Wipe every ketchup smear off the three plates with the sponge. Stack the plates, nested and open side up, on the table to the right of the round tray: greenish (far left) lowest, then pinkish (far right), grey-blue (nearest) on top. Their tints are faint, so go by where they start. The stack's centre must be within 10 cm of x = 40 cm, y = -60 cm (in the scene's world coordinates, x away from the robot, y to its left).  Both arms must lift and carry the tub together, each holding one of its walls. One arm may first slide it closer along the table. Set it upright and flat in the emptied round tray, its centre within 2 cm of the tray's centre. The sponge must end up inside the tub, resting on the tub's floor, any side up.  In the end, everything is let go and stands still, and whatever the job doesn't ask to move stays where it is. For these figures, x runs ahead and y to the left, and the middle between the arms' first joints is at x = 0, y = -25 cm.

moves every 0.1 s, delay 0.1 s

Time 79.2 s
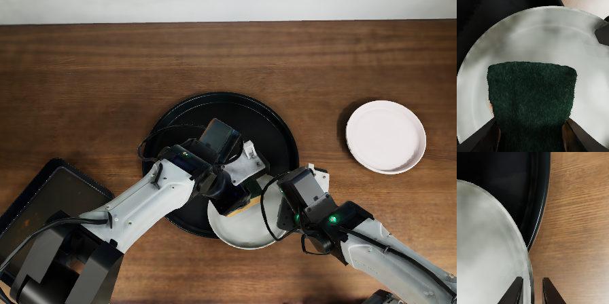C568 R536716302489594533597518482003 L508709310545589505553477418044

hold
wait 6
L502507497500500499500
L504516493501500498500
L506523489500500497500
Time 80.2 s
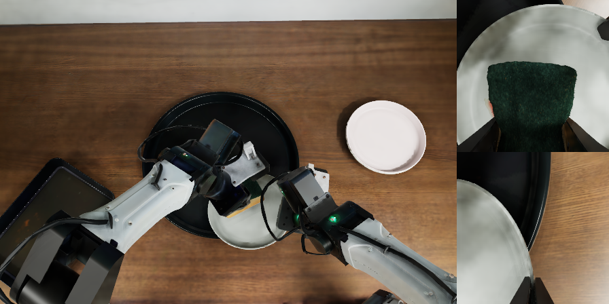C568 R536716302489594533597518482003 L509711310546588506552478418044

L506526487499499497500
L506524487
L505523486
L498519485497499501500
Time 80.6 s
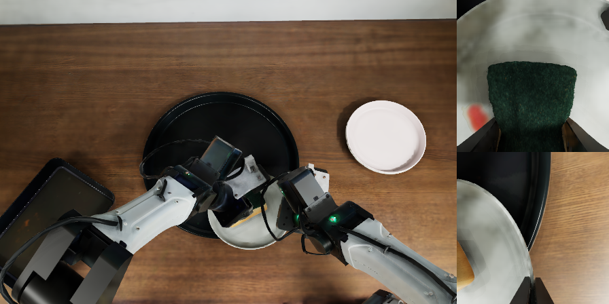C568 R536716302489594533597518482003 L511717306549587507552478417044

L490517486497499501500
L484517493496499502500
L479518501495500503500
L482518508495500503500
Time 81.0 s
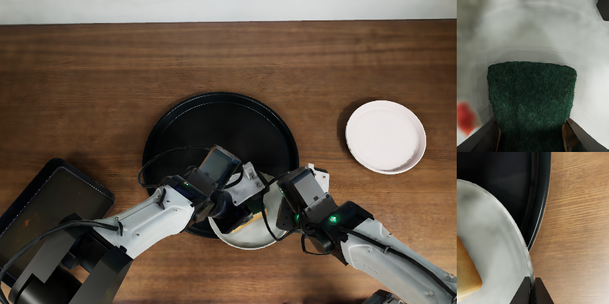C568 R536716302489594533597518482003 L510718305551586509551478417044

L486520512496500503500
L495519515497500503500
L500518515496500504500
L505515508496499505500
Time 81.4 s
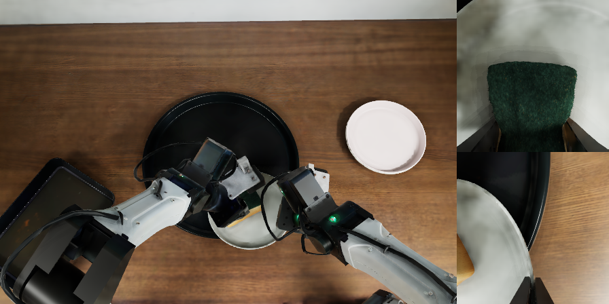C568 R536716302489594533597518481003 L509719308552585508551476417044

L510513502497499504500
L509510492497499504500
L512508484497499503500
L507507478496500502500
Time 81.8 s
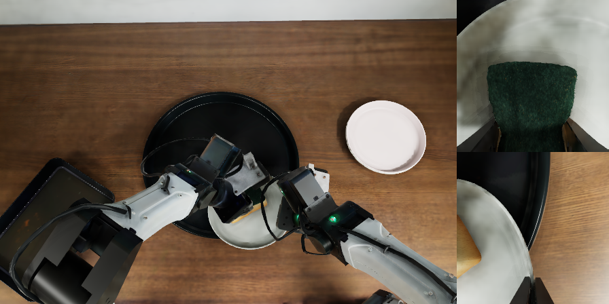C568 R536716302489594533597518481003 L512719310549587510552480417044

L501506472495500501500
L490509476494500501500
L483511482494500501500
L479514494494500502500
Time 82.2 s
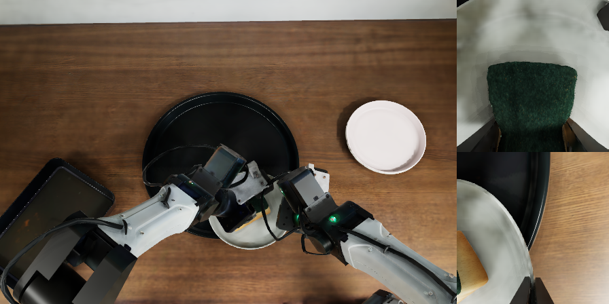C568 R536716302489594533597518481003 L512718305550586510552480417044

L477516502494500502500
L482516509495500502500
L488518513496501502500
L497517514497501503500
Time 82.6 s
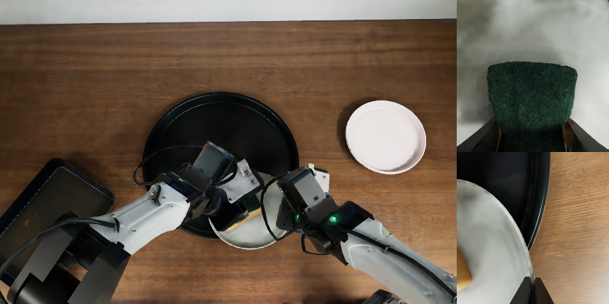C568 R536716302489594533597518481003 L508719306551586508552477418044

L502516515497500503500
L507513509497500504500
L511512503497500504500
L510510495497499504500
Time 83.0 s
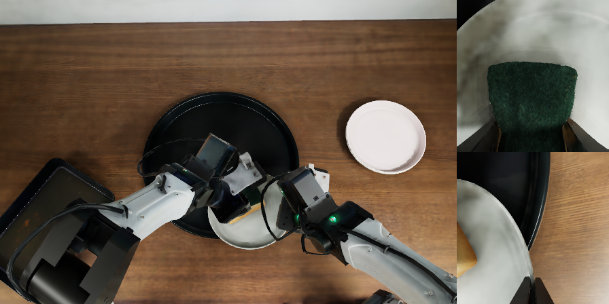C568 R536716302489594533597518481003 L510720310551586508551477417044

L510508489497499503500
L509507486496499502500
L508507485496500501500
L504507484495501500500
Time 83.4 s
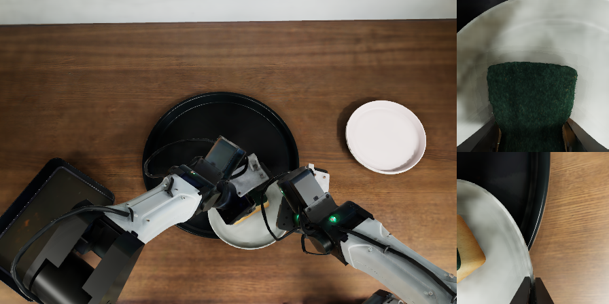C568 R536716302489594533597518481003 L512719309548587510553480418044

L500507483495501500500
L497507482495501500500
L497508482495500500500
L497508483495500500500
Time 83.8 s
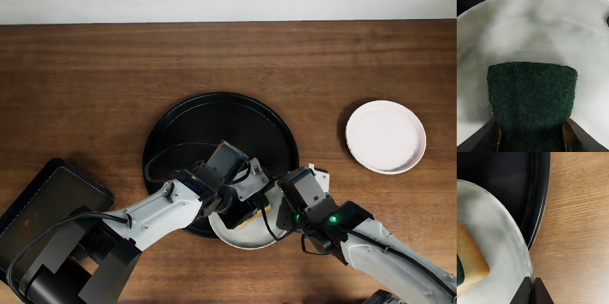C568 R536716302489594533597518481003 L513719307549587510552480417044

L498509486495500501500
L498509488495500501500
L499509490495500501500
L499509490495501501500
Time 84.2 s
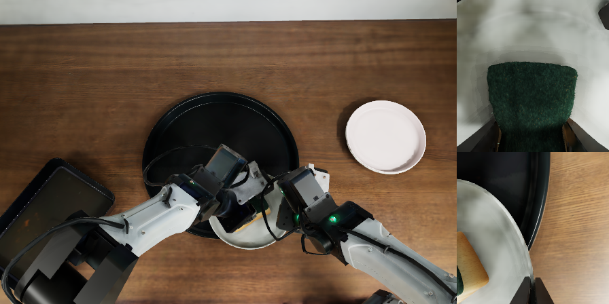C568 R536716302489594533597518481003 L512719305549587509553479418044

L500500500500500500500
hold
hold
hold
hold
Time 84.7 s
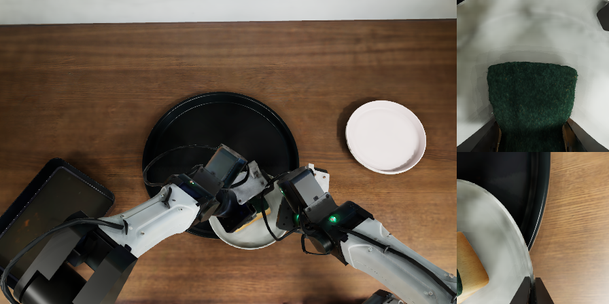C568 R536716302489594533597518481003 L512718305549587510553479418044

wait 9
L498485503
L496469506
L489446513
L485428521506499497500
L465435523510496495500
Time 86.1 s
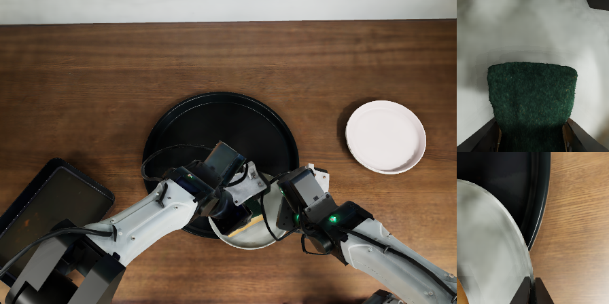C568 R536716302489594534597518482003 L506709302543590502555476420044

L447451517512494496500
R500483502 L431471506510493499500
R501467505 L425484497508494502500
R516456521507501504497 L424489494507495502500
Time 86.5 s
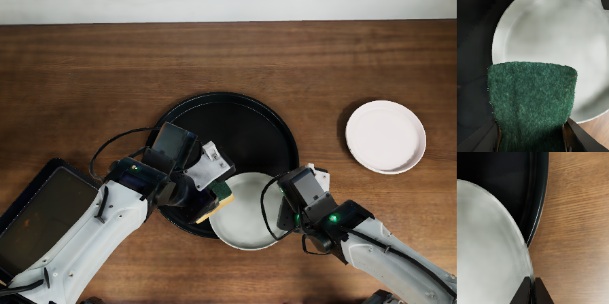C568 R537715301491595531597515482003 L488698306543589514563481425044

R530452538514502509497 L425489494508496502500
R547469543516501511497 L426491494509497502500
R552486543516497510497 L426493494509498503500
R553500541511494509497 L426495494509499504500
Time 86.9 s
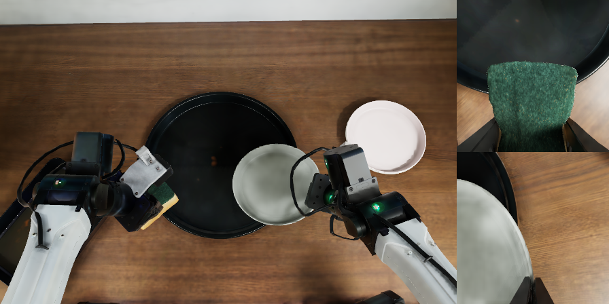C568 R555701317491586550594523477003 L457695303536590522575486435044

R552512533504491507497 L426496494510500504500
R548514536501490507497 L425498495510501504500
R547505544502490506497 L424500496510501505500
R548495554505491506497 L425509499510502506500
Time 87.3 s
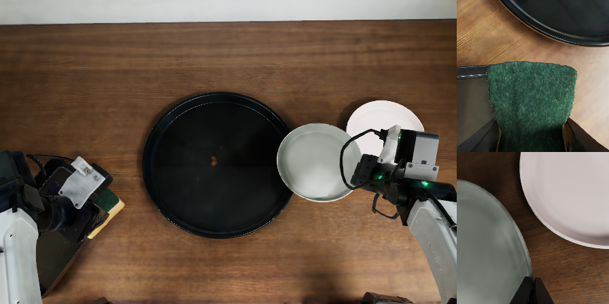C568 R578708326489587548594524477003 L431698299531591529582490444044

R551494556506493506497 L426517500510502507500
R543496547506494506497 L440522501509502506500
R533498537505495506497 L452521502508502505500
R518497526504496506497 L467513503507502504500
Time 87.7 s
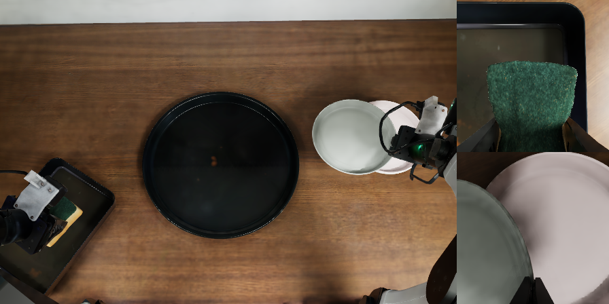C568 R597708341488585551595525481003 L412706297526590534584496446044

R511497520503497506497 L476509503506502503500
R503496512502498506497 L484502504505501502500
R499497508502499507497 L490498504504501501500
R496497506502500507497 L492496504504500501500
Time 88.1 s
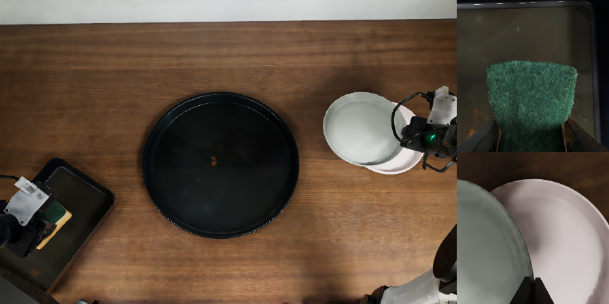C568 R600708345487585551596524484003 L408710297525590535583498445044

R496497506502501507497 L492496505504500501500
R496497506502501507497 L492496505504500501500
R496497506502501507497 L492496504504500501500
R496497506502501507497 L492496504504499501500
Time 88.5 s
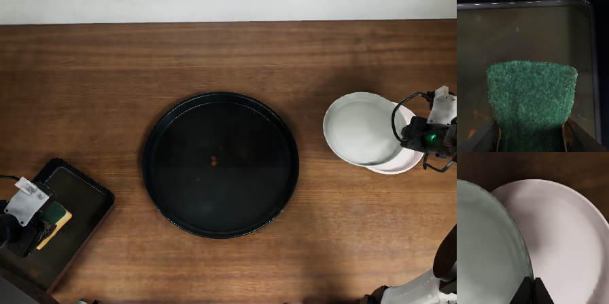C568 R600708345486585551596525484003 L408710297525590535583498444044

R496497505502501507497 L492496505504499501500
R496498505502501507497 L492496505504499501500
R497498505501501506497 L492496505504499500500
R498498504501501505497 L493496504504499500500
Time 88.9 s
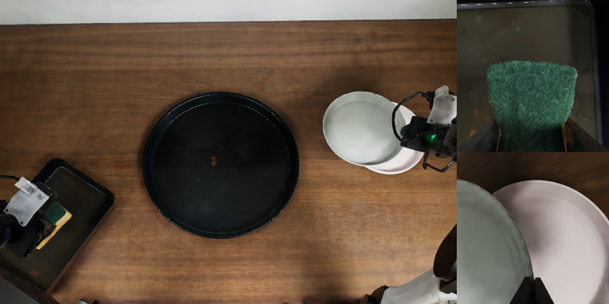C568 R600708345485585551595526485003 L408710297525590535583499444044

R498498504501501505497 L493496504504499500500
R498498503501501505497 L493496504504499501500
R498498503501501505497 L493496504503499501500
R498498503501501505497 L493496504503499501500
R498498503501501504497 L493496504503499501500
R498498503501501504497 L493496504503499501500
R498498503501501504497 L493496504503500501500
R498498503501501504497 L493496504503500501500
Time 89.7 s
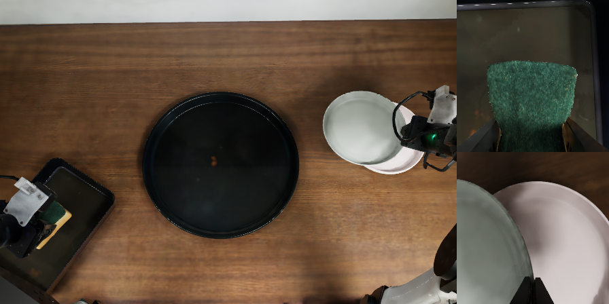C568 R600708345485584551595527485003 L407710297525590536583499445044

R498498503501501504497 L494496504503500501500
R498498503501502504497 L494496504
R499499502500502503497 L494496504
L494497504
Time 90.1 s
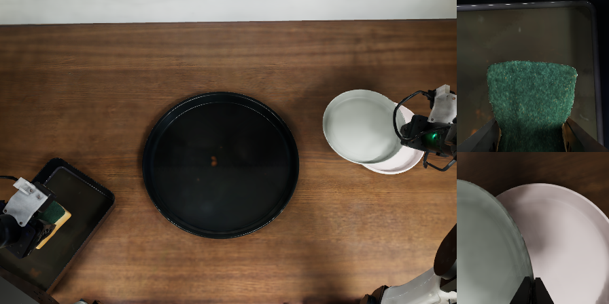C568 R600707346483584552595528485003 L407709297525590536583499445044

L494497504
L495497503
L496497503
L496497503
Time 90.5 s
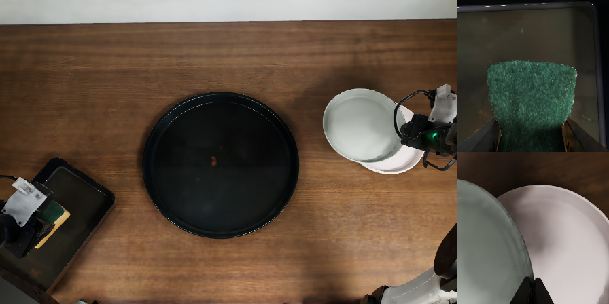C568 R600707346483584552594529484003 L407709297525590537583500445044

L496498503
L496498503
L496498502
R507502500 L496506502
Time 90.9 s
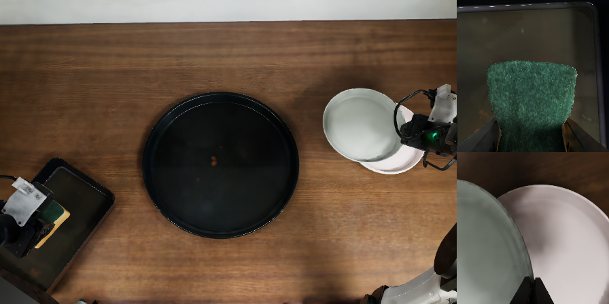C568 R600707346483583552594530484003 L407709297525590537583500445044

R515504499 L496514503
R526507498 L499526501
R531509498 L505537496499500497500
R532512498502497499497 L509537494498500496500
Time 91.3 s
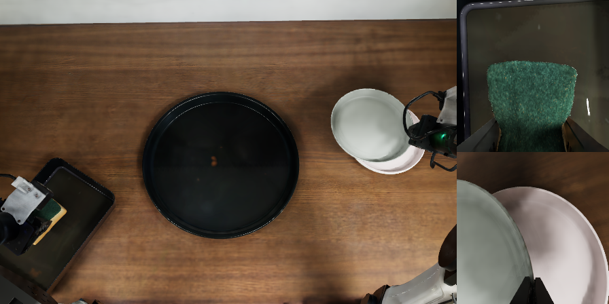C568 R607709346483584552593531480003 L404715300521589540583505445044

R531515498502496499497 L509531494498500496500
R520517499502495499497 L507521495499500497500
R511517501502495498497 L507515495499500497500
R502513502502495498497 L507510495499500497500
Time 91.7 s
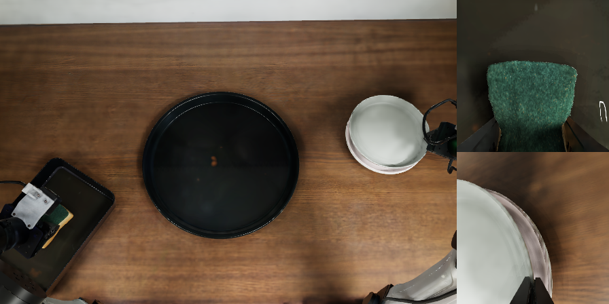C568 R616715344482584552592532480003 L404722299522589539583503445044

R499510502502496498497 L507507495499500497500
R499506500502497499497 L507506495499500497500
R498505499 L507506495499500497500
R497505497 L507506495
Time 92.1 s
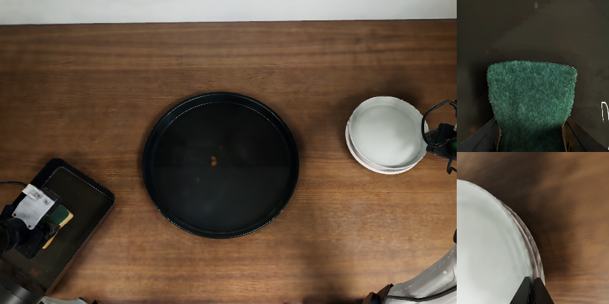C568 R617717345482583553593532482003 L404723299523589539583503445044

R497506497 L507506495
R497506497 L507506495
R497506497 L507506495
R497506497 L507506495
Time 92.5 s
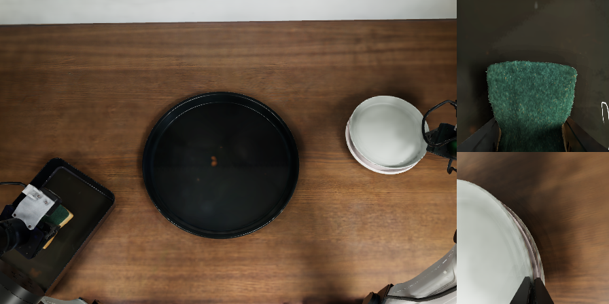C568 R617716346482583553593532482003 L404723299523589540583503445044

R497506497 L506505495498500498500
R497506497 L505505496
R497506497 L505504496
R497506496 L505504496497500499500
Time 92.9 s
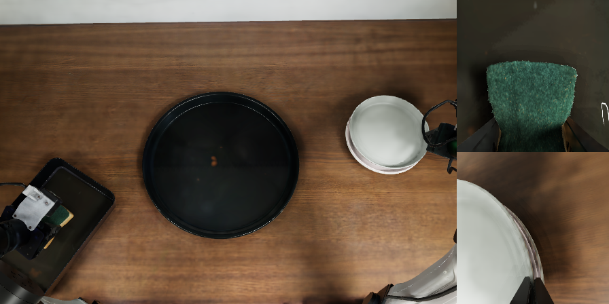C568 R617716346482582554593531483003 L404723299523588541584503445044

R497506495 L505504496497500499500
R497504496 L505504496
R498503497 L505504496
R498503497 L504504496
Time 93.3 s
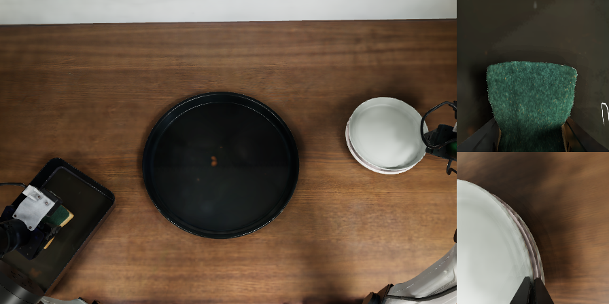C568 R616717345482583553594531484003 L404723299523588541584504445044

R498503498 L504504496
R498502498 L503504496
R499502498 L503503496
R499502498 L503503496
R498502498 L503503496
R498502498 L503503496
R499502498 L503503496
R499502498 L503503496
R498502498 L503503496
R499502498 L503503496
R499502498499500500540 L503503496498500499533
R498502498499500500540 L502503496498500499533
R499503498499500500535 L501502497498500500516
R499503498499500500512 L499502499
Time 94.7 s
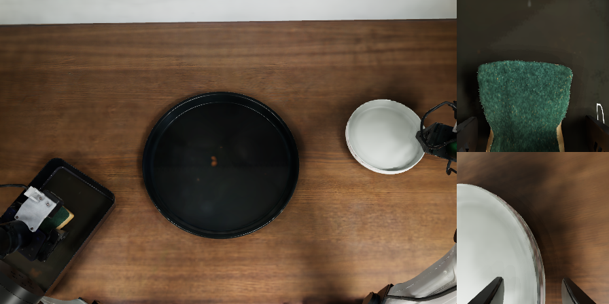C568 R616717345481582554594531484048 L405724298524588540584502445076

R499503497499500500506 L499502499
R499503497 L499502499
R499503497 L499502499
R500503497 L499502499
R500501496 L499502499
R501499495 L499502499
R500484489 L499502499
R500469484 L499502499
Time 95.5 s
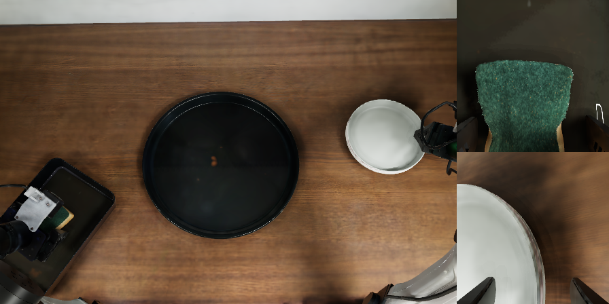C568 R616718344480583552593533484053 L405724298524588540584502445076

R486450481501497498500 L499486499
R473434482506494495500 L499471499
R451445486508490495500 L493446502501499502500
R432466487506487496500 L481425510505497507500
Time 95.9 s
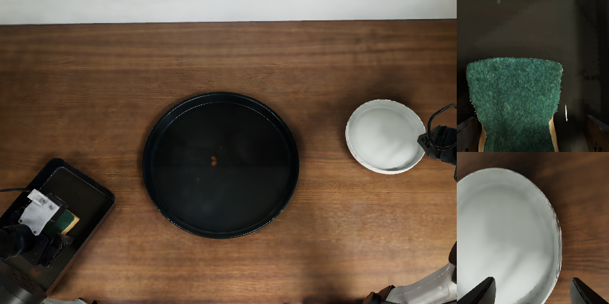C568 R612705338480583551593532485053 L410721294531589533583491445076

R417485487503484499500 L469432510507487509500
R417490487502485499500 L467451504506478508500
R421488488503487499500 L469472494502470502500
R423487488503488498500 L471480491501467500500
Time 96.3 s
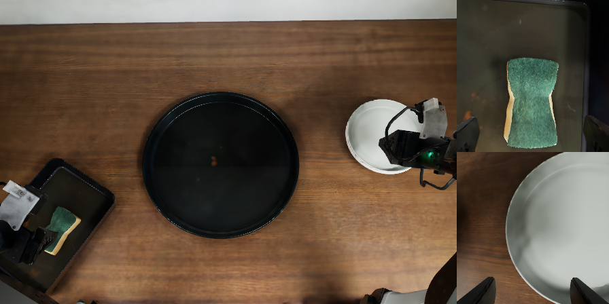C568 R585700334470581550595532505053 L406706293525590536590493456076

R425489487503490498500 L471484490501466500500
R426491486502491498500 L473486489500466500500
R427492486502491498500 L475489487500466499500
R429494486502492498500 L475491486499466499500
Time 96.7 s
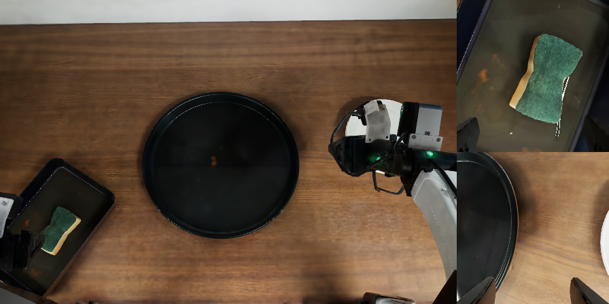C568 R557698331461580546592531524053 L400705288517590539598487488076

R429496487502493498500 L474491485499466499500
R430498486502493498500 L474491485499466500500
R430500487502493497500 L474491485499465500500
R431503488501493497500 L474491484499465500500
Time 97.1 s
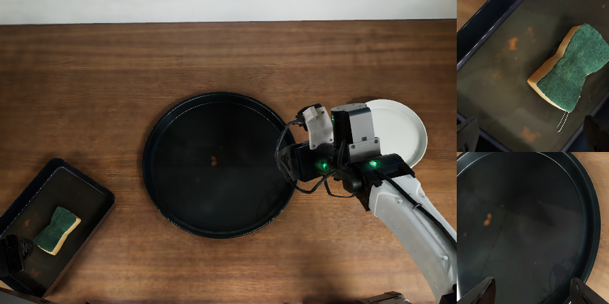C568 R530696327454578541586529541053 L394706282508592539596482522076

R430505491501494497500 L474491483499465499500
R428500496504494498500 L474491483499465500500
R426497498506493499500 L474491483498465500500
R426499497506493499500 L474491482498465500500
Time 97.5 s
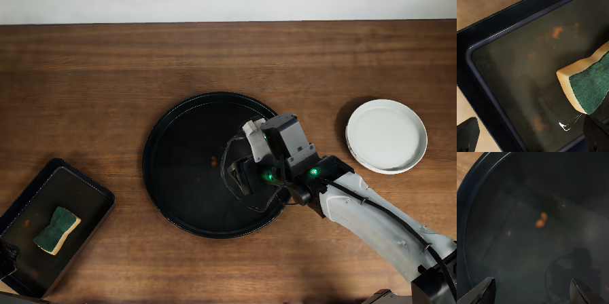C568 R505701322449580533579528554053 L389707276500593536582479554076

R425501497505492499500 L475490484499469501500
R424501496505492499500 L477490487499473502500
R423500496506491500500 L480490491500480503500
R422500495506490501500 L482489493500485503500
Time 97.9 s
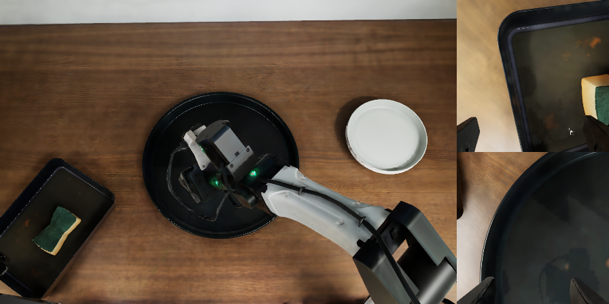C568 R477705319446580526570526567053 L385708270494595530560479577076

R421500494506490501500 L484489496501490504500
R420501493506490501500 L485489498501494505500
R433501493506491500500 L485488499501496506500
R445500493506492499500 L485488500501498506500
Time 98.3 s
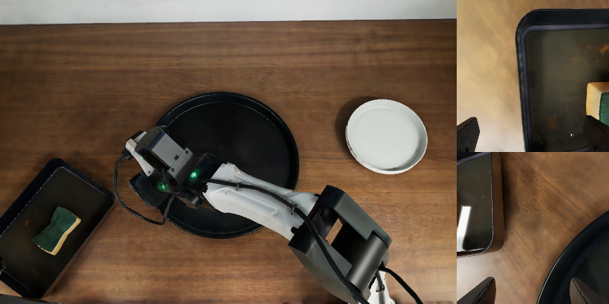C568 R454708317441578521561525575053 L384708269494595529555479581076

R463498497505495499500 L486488500501498506500
R472495499505497500500 L486488500502498506500
R484494499504499500500 L486488501502498506500
R490494499504499499500 L486488501502498506500
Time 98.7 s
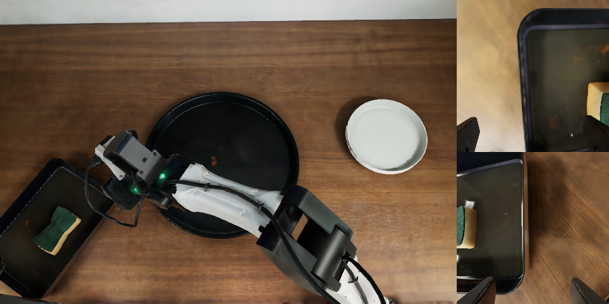C568 R442709316440578518556524580053 L384708269494596529555479581076

R494494499504500499500 L486488501502498506500
R494494499504500499500 L486488501502499506500
R494495499503500499500 L486488501502499506500
R494495499503500500500 L486488501502499506500
